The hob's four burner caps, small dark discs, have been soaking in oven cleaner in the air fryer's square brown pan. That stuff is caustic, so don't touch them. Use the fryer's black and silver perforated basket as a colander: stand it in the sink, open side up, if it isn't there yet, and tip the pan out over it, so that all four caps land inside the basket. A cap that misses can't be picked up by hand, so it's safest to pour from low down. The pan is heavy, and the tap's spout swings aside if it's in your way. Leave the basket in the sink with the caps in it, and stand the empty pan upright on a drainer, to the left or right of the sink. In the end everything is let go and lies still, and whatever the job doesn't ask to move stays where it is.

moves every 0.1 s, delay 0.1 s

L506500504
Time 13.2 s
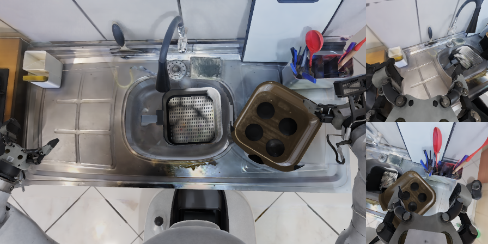C583 R583683288481563575597500524121e600691177 L386674266537531588592504460121e405694159

L513500507499501501500
L528498514497502501500e492495497
L537498520496502502500e488494498
L550499525494503504500
L557499530494504504500
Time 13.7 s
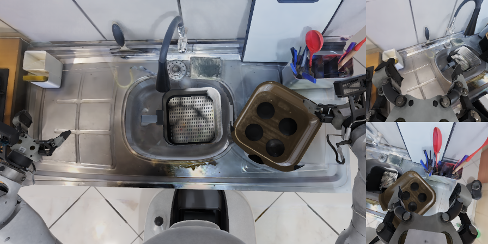C583 R583683288481563575597500524121e600691177 L398674273537536586591503460121e403694161

L563497530495505504488
L563498528494504504488e485495530
L564502522494505504474e484493528
L564508517494505505481
L565515510493505504471
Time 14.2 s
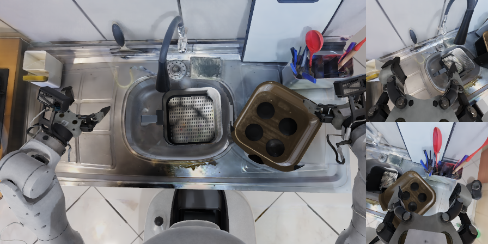C583 R583683288481563575597500524121e600691177 L430677287538549578589504455094e399693175

L567517505494505503480
L564518504494504503482e501498527
L563518505494504503492e501496531
L551515511495504504500
L545512515496504502500
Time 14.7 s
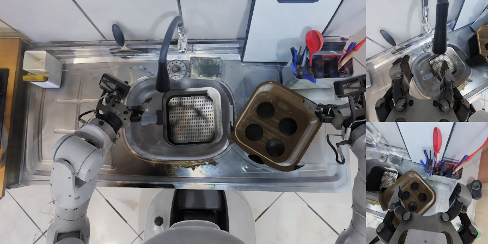C583 R583683288481563575597500524121e600691177 L457685291539559571587503450069e401693188

L533505521
L524502524e508493530
L513500524e500490525
L506500521
L497500516500501501500
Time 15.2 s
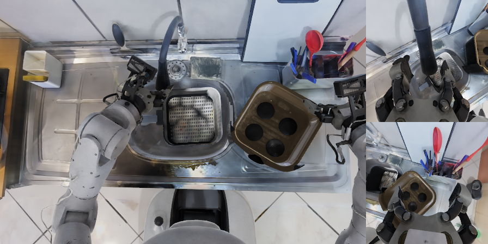C583 R583683288481563575597500524121e600691177 L470687302540561568585503448069e405691202

L492499512
L486499510500501500500
L481499512500501500500e485491503
L478500513500501500500e482489503
L476500513501502501500
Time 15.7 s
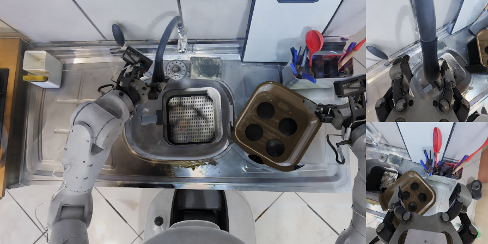C583 R583683288481563575597500524121e600691177 L466687306543561566583502444069e403688205

L475500514500503501500
L475500515500503500500
L475500516500503500500
L476500516500503500500
L477500518500503500500
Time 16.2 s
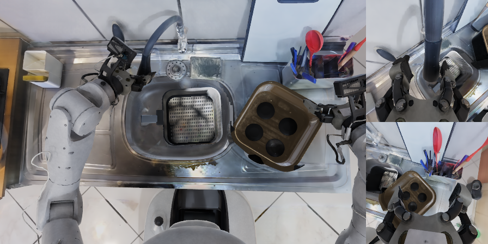C583 R583683288481563575597500524121e600691177 L455687312549561563577503437069e397683208

L479500519500504500500
L480500520500504500500
L480499520500503500500
L483499520500503500500
L484499521500504500500
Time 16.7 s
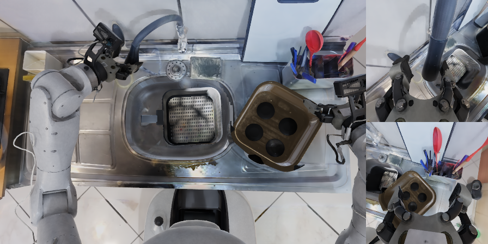C583 R583683288481563575597500524121e600691177 L447687320553561559572503431069e396678213

L486499522500504500500
L487499522499504500500
L490499520499504500500
L492499518500503500500
L494499513
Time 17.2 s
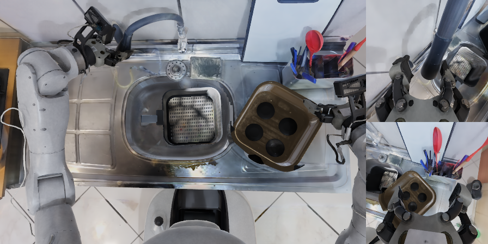C583 R583683288481563575597500524121e600691177 L440687331558562553566504425069e398671222

L496499509
L498499505
L499499502e497495502
Le496495501
hold
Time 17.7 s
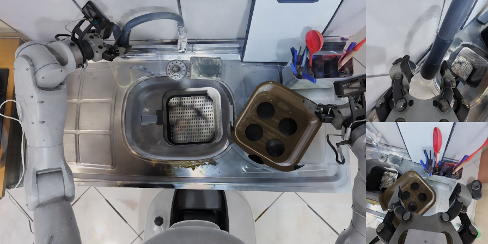C583 R583683288481563575597500524121e600691177 L440687333558561553566503425069e398669224

hold
hold
hold
L495499495
L491499490
R496502496498498499492e518485492 L480501479
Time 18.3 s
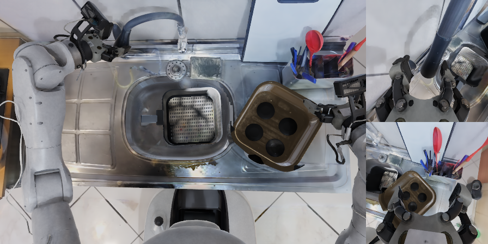C583 R583683288481563575597500524121e601690177 L439687332558561554566504425069e396669222

R493504492496496497492e525478490 L472501470
R487512482491492492487 L459500463498496501506
R480515476488490491491 L453499459497493502506
R472518469485486489487e529464502 L448498460497490503508
R468517466483484487491e534454509 L446498461496488503505e465486451
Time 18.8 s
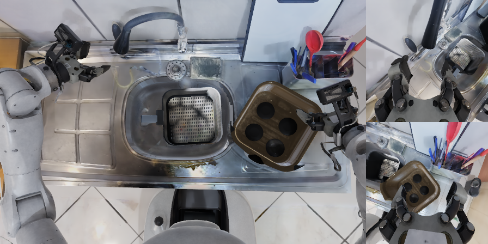C583 R575687280478574563593497536105e610682177 L421685316554563556571502429074e383669206

R470518463482483484487 L445497462495487504507e469482451
R469516464483482485492 L444496463495486504505
R467514465484482486488e519448534 L445495462496486504507
R470514465483483485492e514441542 L445496462496486504505
R472515465483483484488e505440550 L446496463495486503506
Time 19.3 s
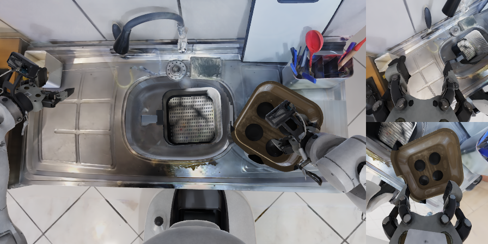C583 R558698262483594530577494564087e620662187 L394681297536569563586502449084e370662184

R469517461481481483492e494439561 L446496463495486503500
R470517460480481482495e486436565 L453495468496487502500
R472517460480481481500e477439568 L459496473497489501500
R481514467484484482500e476447558 L471498481498493501500e498492481
R490510477489487485500e477457545 L481499487499495501500e495487484
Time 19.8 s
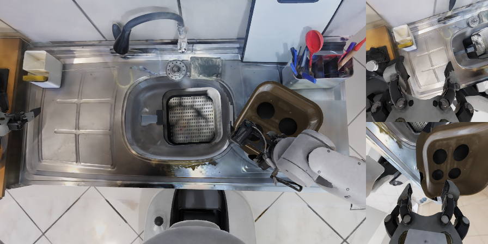C583 R543705247493600503560501580078e618646206 L371679282519574564595503468089e370663171

R498502493496493491500e487475523 L491501492498497501500
R500498502500498497500 L498501497
R500498502
hold
hold
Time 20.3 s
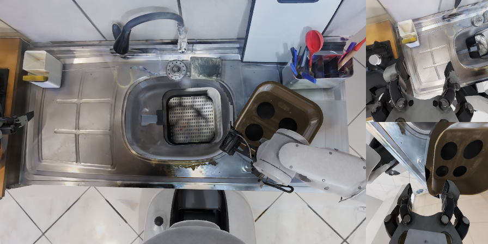C583 R542707243504600496553501585078e613636216 L367678279516575564596503472089e369660167

hold
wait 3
R500505500
R500510500
R500521499500501500494
R500531497499501500494e498499503
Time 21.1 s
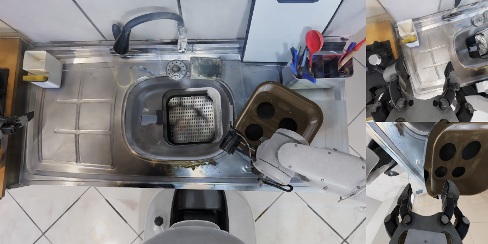C583 R542708244504600498553500585077e613636216 L367678279516575563596503472089e369659167

R501537495498500500493e496499505
R502536498
R501534498
R500533494
R500527494
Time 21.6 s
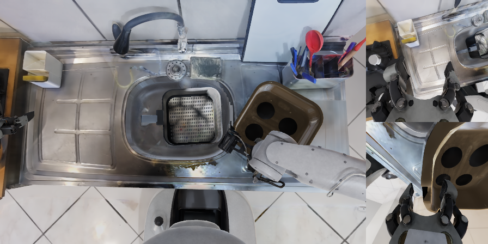C583 R542725244504600498553499585070e611638219 L367678279516576563596503472089e369659167

R500521495e496502505
R500514495e496498505
R501508498
R500503501500500500460
R500501500499500500460
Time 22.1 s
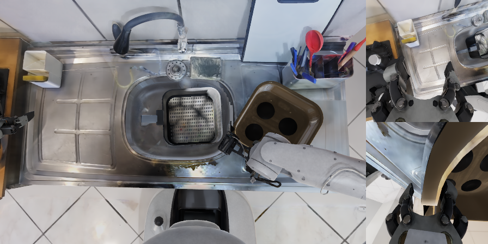C583 R542732243504600497553501585064e609639220 L367678279516576563596503472089e369659167

R500500499499500501460
R500500500500500501461
R499500499500500500467
R499500499500500500467
R499500499500499500467
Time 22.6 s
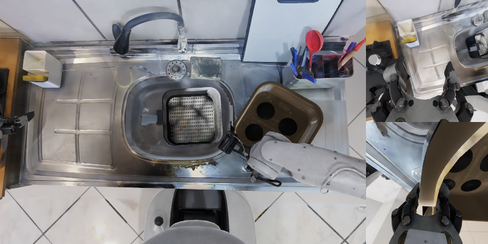C583 R542732243504600496554501584033e609639220 L367678279516576563596503472089e369659167

R499497500
R500494500
R500487500501500500490
R500480502503500499490
R499476505504500499490e500482500
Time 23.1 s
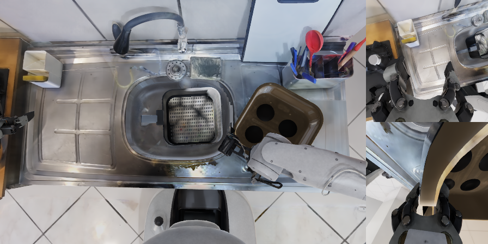C583 R542729241505600496553501585033e610638220 L367678279516576563596503472089e369659167

R499476506504500499490e500480501
R500481506504500499490
R499486506
R499492504
R500495505
